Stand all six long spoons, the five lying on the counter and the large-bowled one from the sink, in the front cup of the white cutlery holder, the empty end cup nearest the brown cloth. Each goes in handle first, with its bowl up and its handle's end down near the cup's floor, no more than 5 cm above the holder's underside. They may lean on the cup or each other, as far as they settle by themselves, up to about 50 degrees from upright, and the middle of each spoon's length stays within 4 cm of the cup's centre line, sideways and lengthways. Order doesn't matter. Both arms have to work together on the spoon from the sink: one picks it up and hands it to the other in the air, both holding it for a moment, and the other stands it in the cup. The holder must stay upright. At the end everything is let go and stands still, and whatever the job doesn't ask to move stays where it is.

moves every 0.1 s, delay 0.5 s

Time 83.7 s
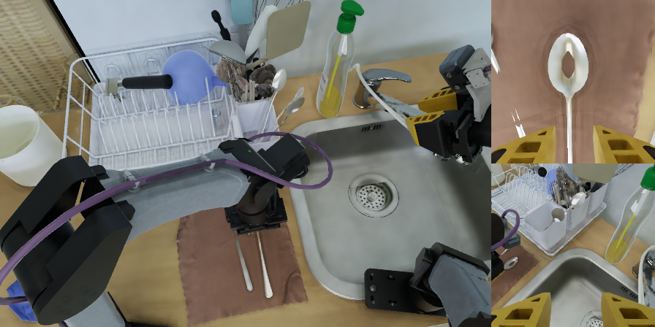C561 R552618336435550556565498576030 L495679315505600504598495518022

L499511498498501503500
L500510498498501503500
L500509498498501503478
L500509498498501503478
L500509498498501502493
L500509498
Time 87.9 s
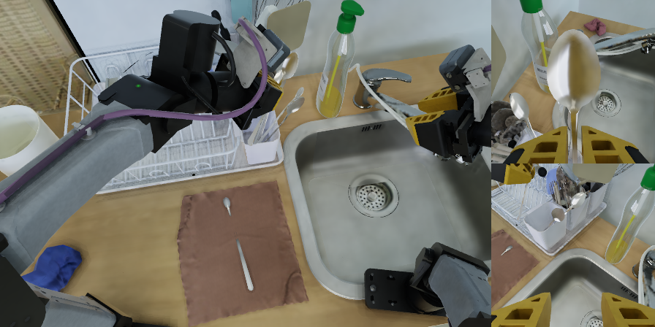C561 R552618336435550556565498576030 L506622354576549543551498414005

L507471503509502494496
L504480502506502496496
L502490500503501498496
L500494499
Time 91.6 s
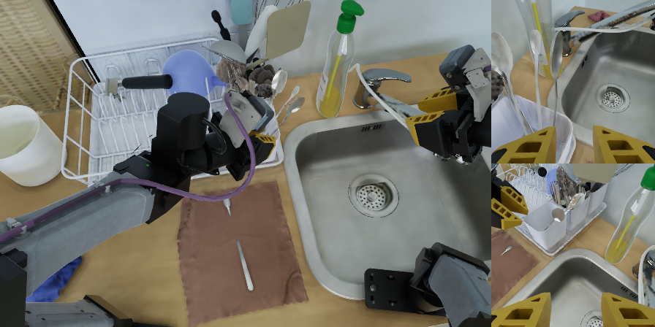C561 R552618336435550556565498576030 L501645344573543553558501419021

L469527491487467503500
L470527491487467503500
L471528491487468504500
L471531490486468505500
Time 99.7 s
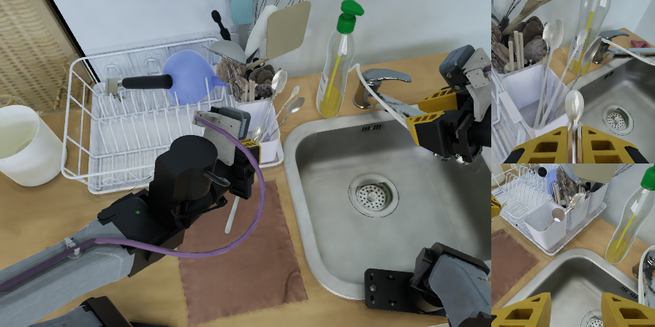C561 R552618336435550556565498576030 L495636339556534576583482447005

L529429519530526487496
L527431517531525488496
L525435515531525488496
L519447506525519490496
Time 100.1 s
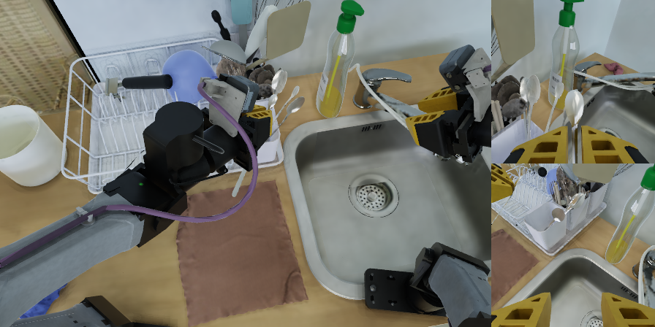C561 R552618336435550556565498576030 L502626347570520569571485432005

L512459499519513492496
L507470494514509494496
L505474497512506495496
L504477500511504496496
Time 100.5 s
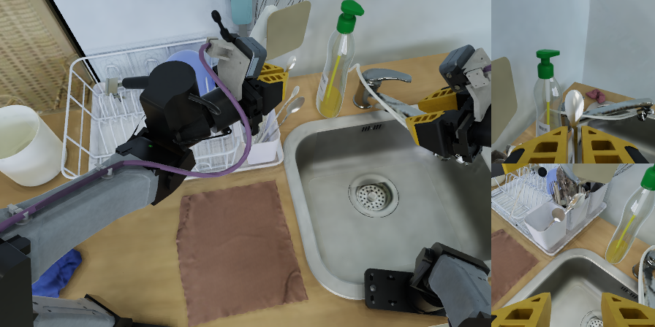C561 R552618336435550556565498576030 L508613355584501555555494417005

L503478502510503496496
L502481502509502496496
L501488502506501497496
L500494501503500498496
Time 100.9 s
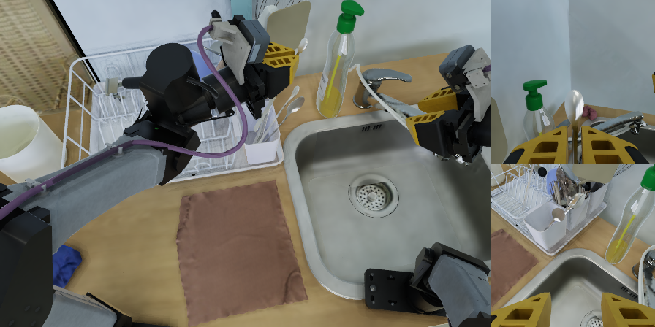C561 R552618336435550556565498576030 L512607355589492544544500410005

L500496501
L500498501
hold
hold
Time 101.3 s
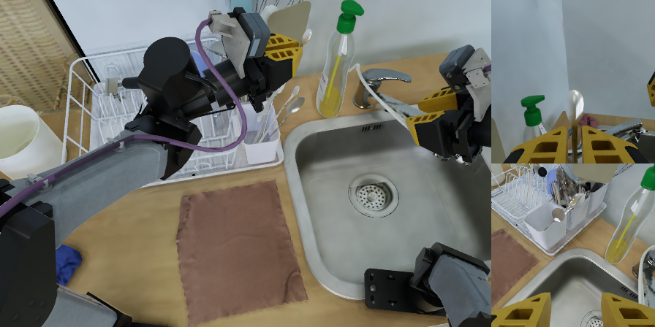C561 R552618336435550556565498576030 L513603356590487541542505409005

L500502501
hold
hold
hold
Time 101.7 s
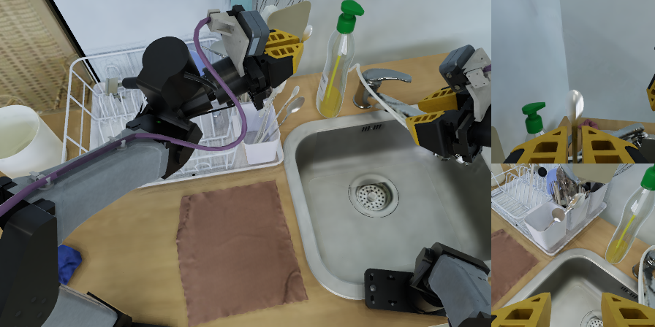C561 R552618336435550556565498576030 L513601356590485540542507409005

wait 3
L498514508
L497527516
L496532519
L496536514501501499496
L496535506503502498496
L497532500503502497496
L494538492502502498496
L491539487501502498496
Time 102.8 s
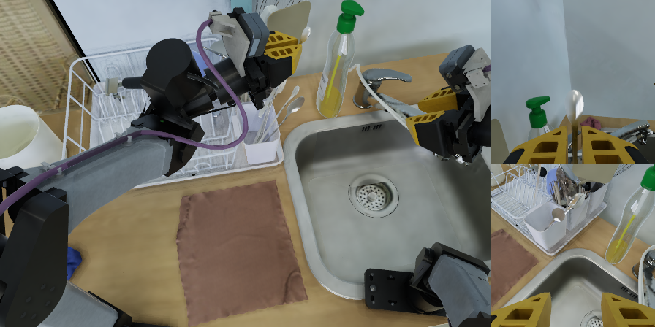C561 R552618336435550556565498576030 L512606360590486542543506410005

L491531486502502498496
L492527487
L492524487
L493523487
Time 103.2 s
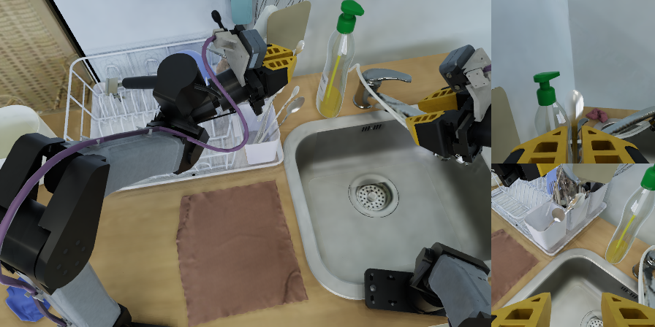C561 R552618336435550556565498576030 L512618364590486542543507410005

L493523488
L496519490498501500518
L498516491497501500518
L498513492496501501514
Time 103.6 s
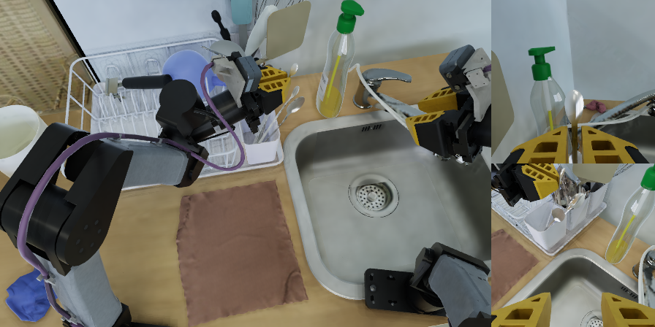C561 R552618336435550556565498576030 L510628362590484541543508410005

L499511492496501501500
L499512492496502501500
L499512492496502501500
L487504488497501501500
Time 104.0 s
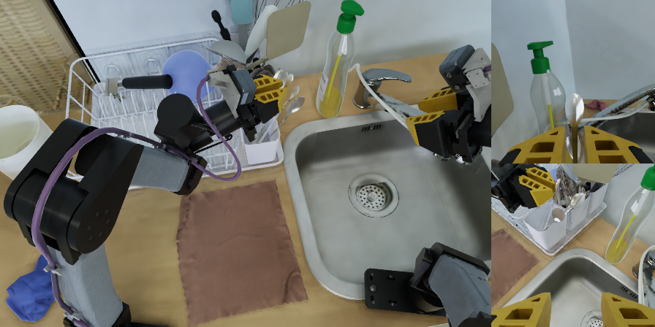C561 R552618336435550556565498576030 L508631361589482541543510410015

L475496485
L466487483
L465473483504501498500
L471469483505502498500
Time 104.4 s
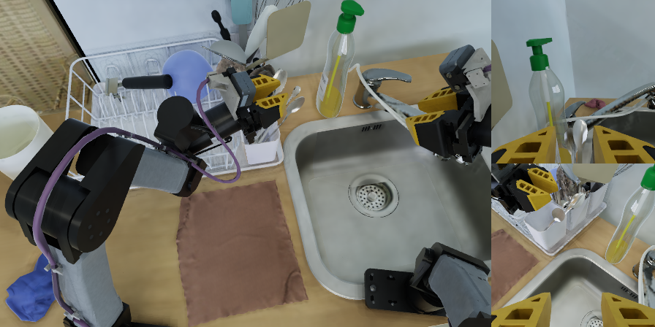C561 R552618336435550556565498576030 L508632361589482541543509410022

L481476485504502498500
L485482486503502499500
L487485488503502499500
L487485489503501500500
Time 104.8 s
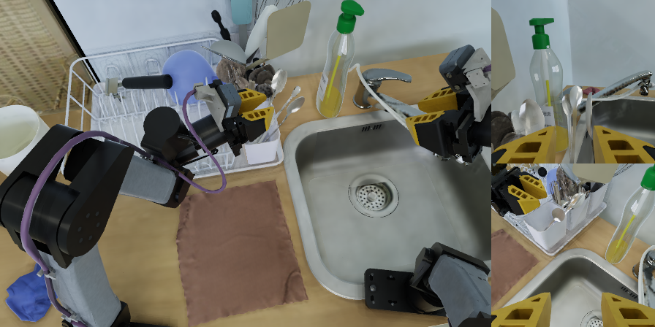C561 R552618336435550556565498576030 L500636357589487543544504410022

L488484490503501499500
L490484491503501499500
L491486492
L490487492
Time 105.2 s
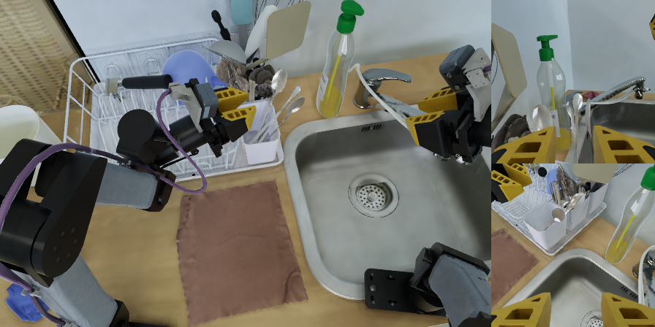C561 R552618336435550556565498576030 L494632354590485542543505410022

L490486492
L492487493
L495488494
L497489495
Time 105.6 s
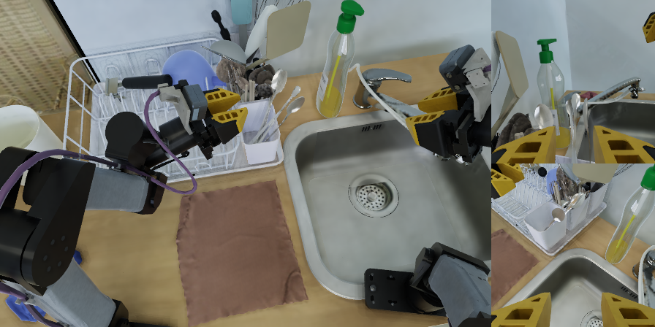C561 R552618336435550556565498576030 L490630352590485541542505409022

L498489496
L498489496
L498489496
L498491497
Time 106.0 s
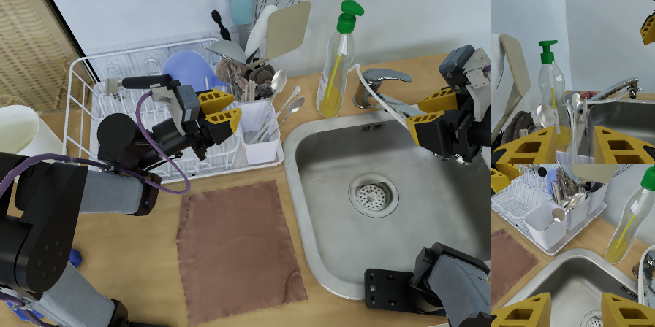C561 R552618336435550556565498576030 L488629351590485541542505409022

L498496499
hold
L500502500
hold
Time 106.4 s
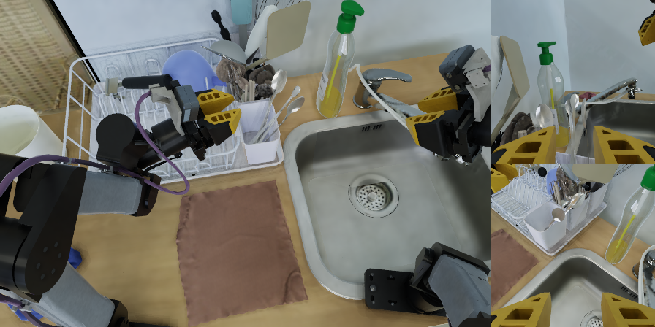C561 R552618336435550556565498576030 L488628350590484540541506409022

hold
hold
hold
hold
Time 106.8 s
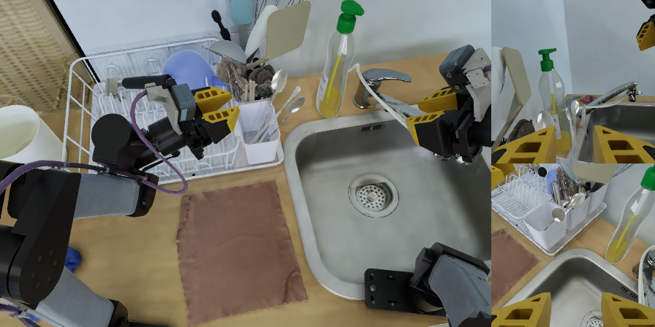C561 R552618336435550556565498576030 L487626350590483540542507409022

hold
hold
hold
hold
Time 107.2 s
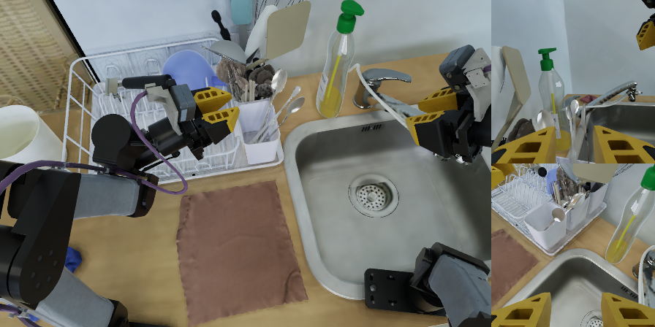C561 R552618336435550556565498576030 L487626350590483540542507409022

hold
hold
hold
hold
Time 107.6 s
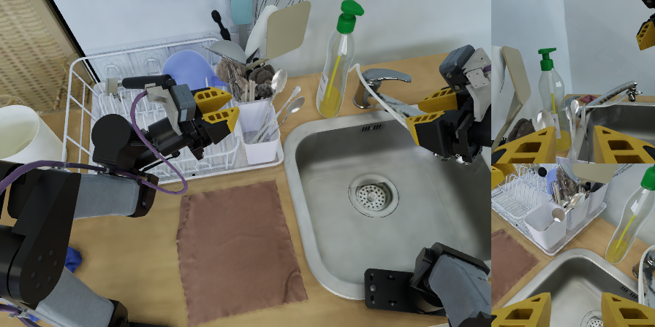C561 R552618336435550556565498576030 L487626350590483540542507409022

hold
hold
hold
hold
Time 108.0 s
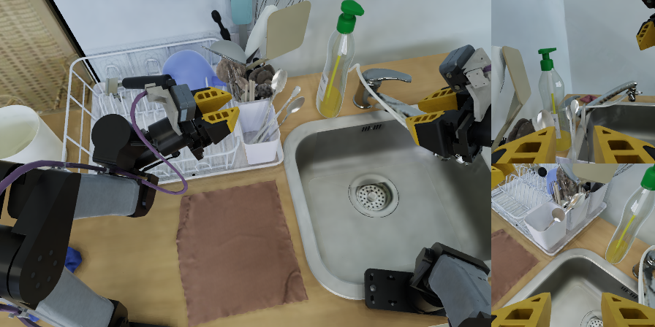C561 R552618336435550556565498576030 L487626350590483540542507409022

done
